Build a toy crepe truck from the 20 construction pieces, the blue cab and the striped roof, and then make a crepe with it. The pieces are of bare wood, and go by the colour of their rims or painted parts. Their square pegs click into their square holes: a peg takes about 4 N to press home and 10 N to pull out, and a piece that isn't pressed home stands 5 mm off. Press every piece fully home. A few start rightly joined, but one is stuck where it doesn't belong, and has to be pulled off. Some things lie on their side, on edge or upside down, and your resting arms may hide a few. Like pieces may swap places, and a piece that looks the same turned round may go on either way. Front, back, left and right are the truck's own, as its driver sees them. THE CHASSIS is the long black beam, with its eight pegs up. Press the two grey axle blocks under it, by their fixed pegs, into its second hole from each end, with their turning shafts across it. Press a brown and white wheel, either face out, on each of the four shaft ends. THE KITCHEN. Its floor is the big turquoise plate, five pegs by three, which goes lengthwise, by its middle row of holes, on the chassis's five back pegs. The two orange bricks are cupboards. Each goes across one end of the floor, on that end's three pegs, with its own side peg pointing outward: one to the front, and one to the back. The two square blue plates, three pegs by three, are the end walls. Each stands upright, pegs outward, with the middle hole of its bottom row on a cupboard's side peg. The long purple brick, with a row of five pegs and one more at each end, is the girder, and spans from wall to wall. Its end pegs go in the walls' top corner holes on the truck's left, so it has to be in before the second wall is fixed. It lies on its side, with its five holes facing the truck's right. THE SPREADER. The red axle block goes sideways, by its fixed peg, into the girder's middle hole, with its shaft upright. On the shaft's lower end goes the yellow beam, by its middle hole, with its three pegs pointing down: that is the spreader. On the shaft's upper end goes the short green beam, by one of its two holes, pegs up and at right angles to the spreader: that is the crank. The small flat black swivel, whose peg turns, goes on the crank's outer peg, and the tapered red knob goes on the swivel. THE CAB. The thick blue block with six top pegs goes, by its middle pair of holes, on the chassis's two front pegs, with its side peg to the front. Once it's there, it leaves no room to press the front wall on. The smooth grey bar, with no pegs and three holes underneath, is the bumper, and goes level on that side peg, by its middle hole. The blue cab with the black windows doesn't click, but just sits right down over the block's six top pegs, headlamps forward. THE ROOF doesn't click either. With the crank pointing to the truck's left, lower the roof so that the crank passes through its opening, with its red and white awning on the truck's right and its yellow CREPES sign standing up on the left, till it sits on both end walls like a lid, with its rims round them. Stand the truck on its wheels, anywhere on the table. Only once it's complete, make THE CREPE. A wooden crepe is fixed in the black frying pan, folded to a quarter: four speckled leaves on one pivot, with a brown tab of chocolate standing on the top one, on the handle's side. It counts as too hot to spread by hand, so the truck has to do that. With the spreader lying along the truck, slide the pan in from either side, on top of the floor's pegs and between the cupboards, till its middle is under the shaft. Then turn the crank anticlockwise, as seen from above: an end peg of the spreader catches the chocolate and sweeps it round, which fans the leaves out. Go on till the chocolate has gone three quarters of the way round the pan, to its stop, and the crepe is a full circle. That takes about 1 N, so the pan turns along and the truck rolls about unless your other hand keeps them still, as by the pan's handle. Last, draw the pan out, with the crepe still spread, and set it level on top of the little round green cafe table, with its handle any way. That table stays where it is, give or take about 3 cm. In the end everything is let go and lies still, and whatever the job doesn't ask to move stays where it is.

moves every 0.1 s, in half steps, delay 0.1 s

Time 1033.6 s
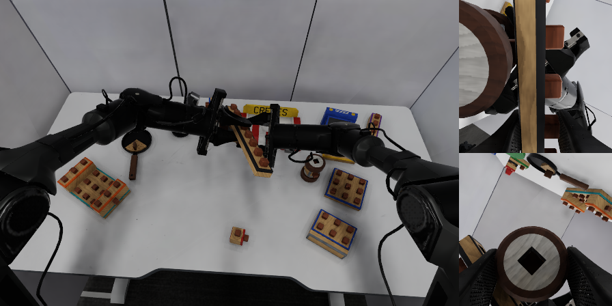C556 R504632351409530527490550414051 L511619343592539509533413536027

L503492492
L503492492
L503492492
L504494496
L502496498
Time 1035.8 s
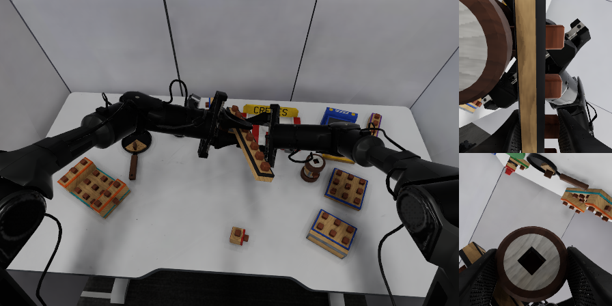C556 R504632351409530527490550414051 L511618341592538509532412535027

L494504502
L494504502
L496504502
L496504502
L496502502
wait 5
R500500498 L498504498496502502490
R500502498 L496506498490504503490
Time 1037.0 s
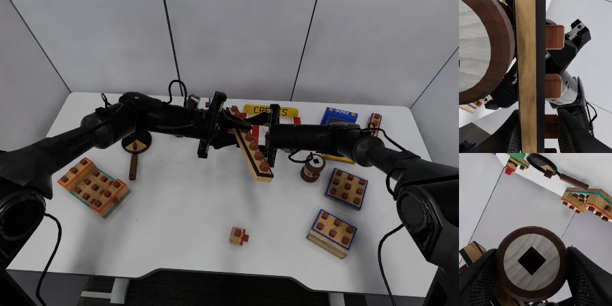C556 R504632351409530527490550414051 L511619341592538509532412535027

R503482510502506506490 L493530492489506509490
R507460519505510512490 L489550487489506513490
R512442531507514517490 L489566485487506515490
R517424541510518521490 L489580481483506519490
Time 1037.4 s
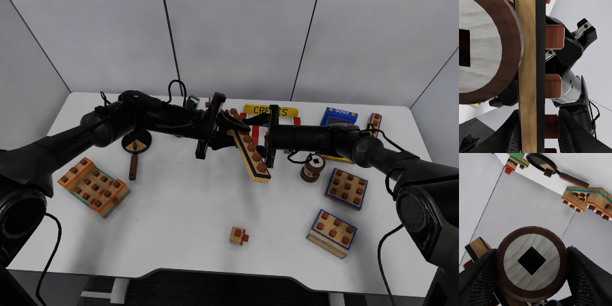C556 R503632351408529528489549414051 L510620340592540507535414537027

R517426537509516517490 L490576479483506517490
R517432533511514515490 L491574481481504515490
R514450525509508509490 L493556484483502511490
R513464517506506506490 L495544488486500507490
